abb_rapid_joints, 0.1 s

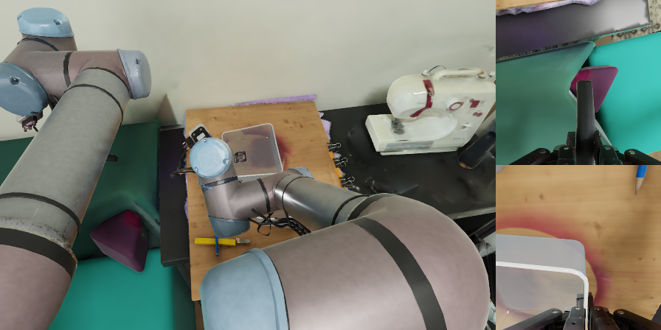R joints 98 -55 104 -172 -101 7, 710 -21 75, 57 -12 -82, 6 99 -10, 4. L joints 83 -57 67 -94 -81 -83, 704 308 196, -9 18 -98, -97 23 13, 22. Camera 189 5 785, 57 -10 -82, -17 -99 1
T_ROB_R: MoveAbsJ [98.3,-55.0,103.5,-171.6,-101.2,7.3], vmax, fine, tool0;
T_ROB_R: g_MoveTo 3.9;
T_ROB_L: MoveAbsJ [83.2,-57.1,67.2,-93.8,-80.9,-82.5], vmax, fine, tool0;
T_ROB_L: g_MoveTo 21.6;

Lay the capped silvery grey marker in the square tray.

T_ROB_R: MoveAbsJ [98.4,-54.5,103.5,-172.2,-101.2,7.2], vmax, fine, tool0;
T_ROB_R: g_MoveTo 0.0;
T_ROB_L: g_MoveTo 0.0;
